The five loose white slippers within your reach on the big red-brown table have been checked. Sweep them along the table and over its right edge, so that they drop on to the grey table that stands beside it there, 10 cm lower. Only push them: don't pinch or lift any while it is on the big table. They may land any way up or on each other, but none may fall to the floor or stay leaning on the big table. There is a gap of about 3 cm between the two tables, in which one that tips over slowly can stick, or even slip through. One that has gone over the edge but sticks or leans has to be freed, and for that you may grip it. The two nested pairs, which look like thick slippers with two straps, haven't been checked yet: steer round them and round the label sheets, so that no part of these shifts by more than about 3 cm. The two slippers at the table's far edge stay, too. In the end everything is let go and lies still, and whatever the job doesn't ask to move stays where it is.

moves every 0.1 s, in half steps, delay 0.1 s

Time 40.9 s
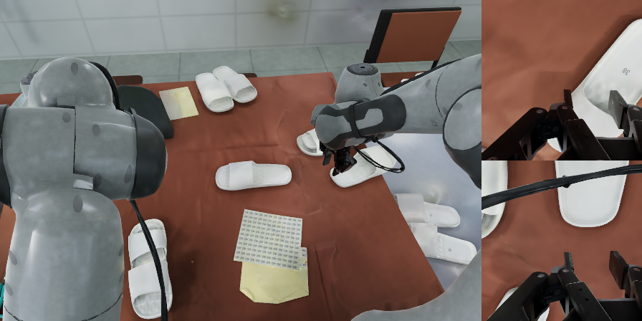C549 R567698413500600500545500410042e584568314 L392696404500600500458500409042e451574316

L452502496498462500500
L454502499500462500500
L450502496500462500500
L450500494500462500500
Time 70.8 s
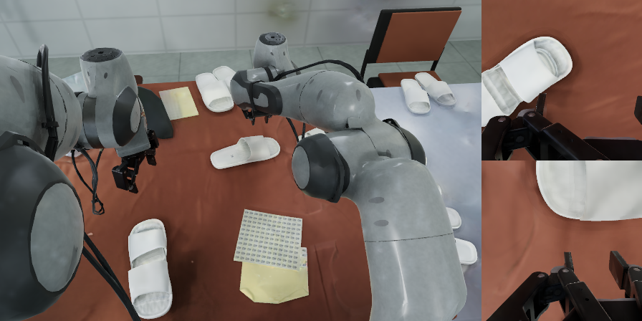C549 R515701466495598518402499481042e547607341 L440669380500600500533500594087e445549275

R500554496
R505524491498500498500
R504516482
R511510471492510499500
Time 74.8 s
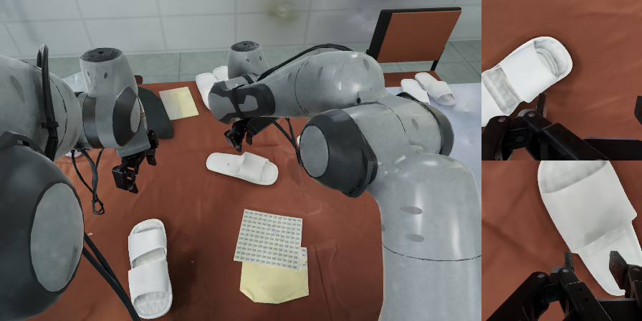C549 R502696434500600500430500428042e546586332 L440669380500600500533500594087e445549275

R480500498498468500500
R486500500500478500500
R490504501500482500500
R490508499500480500500
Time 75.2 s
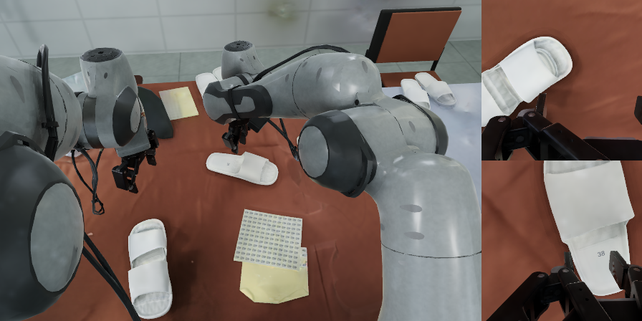C549 R498696434500600500447500415042e546587333 L440669380500600500533500594087e445549275

R488510499500480500500
R488508501500482500500
R492504503502488500500
hold
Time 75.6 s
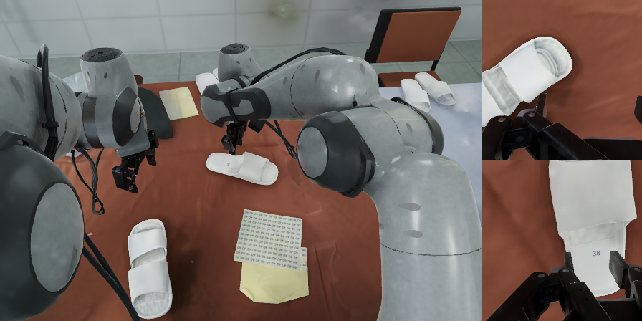C549 R496698434500600500458500409042e546588333 L440669380500600500533500594087e445549275

hold
hold
hold
hold
R494500483500482500500
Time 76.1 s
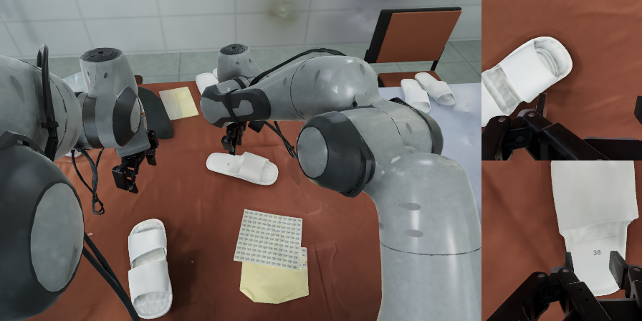C549 R496698434500600500459500409042e546588333 L440669380500600500533500594087e445549275

R490500469500466500500
R493498475500478500500
R501498492500494500500
R506528501
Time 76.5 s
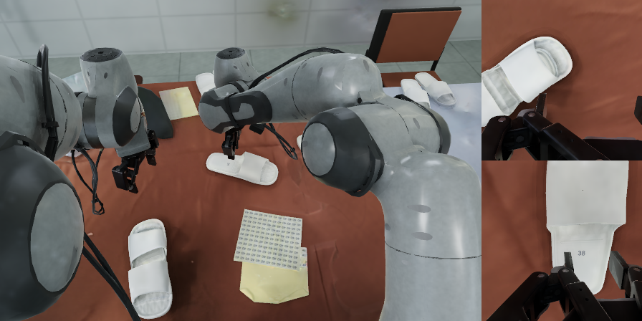C549 R494698430500600500474500403042e547586332 L440669380500600500533500594087e445549275

R504556498
R512556499
R520532498
R535506494500502500500
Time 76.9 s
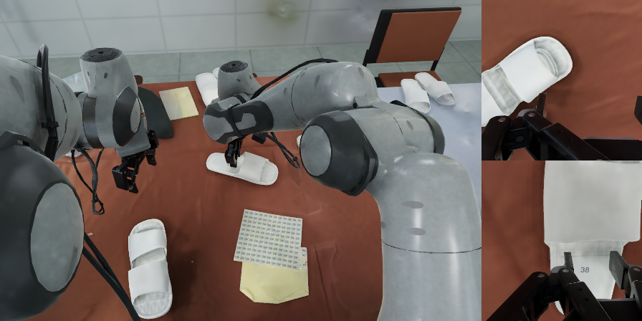C549 R496707429500600500474500403042e547589334 L440669380500600500533500594087e445549275

R544502489500506500500
R558504485500512500500
R565502479500518500500
R567498478500518500500
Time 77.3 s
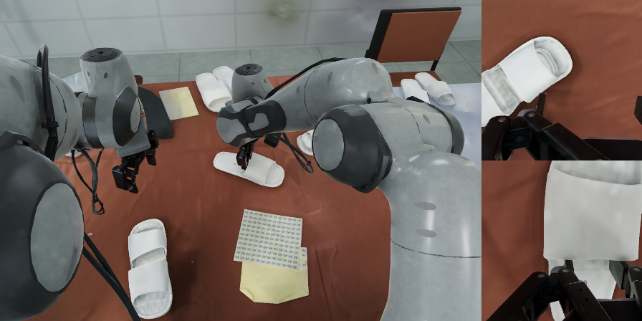C549 R507708427500600500468500405042e552585332 L440669380500600500533500594087e445549275

R565498475500518500500
R564500471500518500500
R562500471502518500500
R562500469502518500500
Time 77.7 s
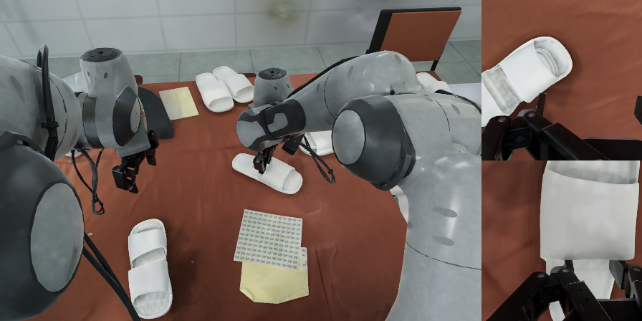C549 R521708422501600499455500411042e557579328 L440669380500600500533500594087e445549275

R562500467500518500500
R560500465500518502500
R558498465500518502500
R559500461500518500500
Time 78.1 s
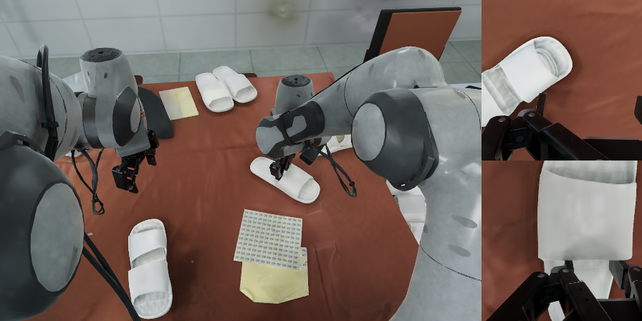C549 R534708415500600500443500418042e561573323 L440669380500600500533500594087e445549275

R555500460500518500500
R551500456502516500500
R554498454500514500500
R554498452500512500500
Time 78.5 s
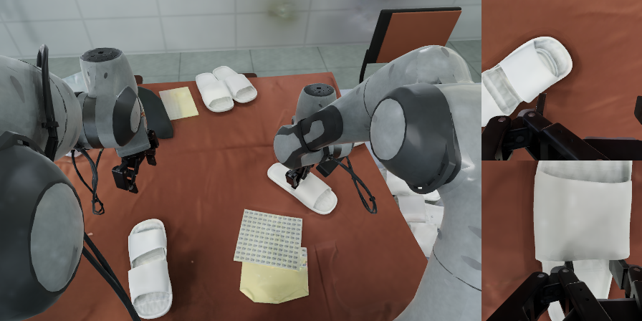C549 R544708408500600500434500425042e564568319 L440669380500600500533500594087e445549275

R550498453500510500500
R548500451502506500500
R548500449500506500500
R548498449500500500500
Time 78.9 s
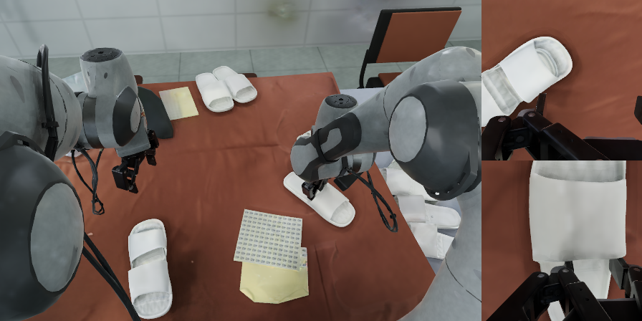C549 R556708396500600500429500430042e567562312 L440669380500600500533500594087e445549275

R546498447500494500500
R544498447502494502500
R544500447502488502500
R544498449500482500500
